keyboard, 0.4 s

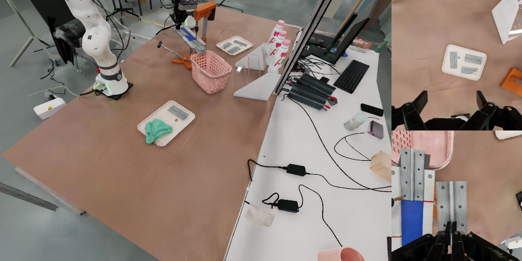R -86 558 1217, -13 99 -4, -79 -12 -60, 8. L 464 370 1596, -6 100 2, -55 -2 -84, 88. Camera 858, 4 81 58, 100 -5 0

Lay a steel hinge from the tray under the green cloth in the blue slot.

R> d2 r3 w57 e2 l2 x8
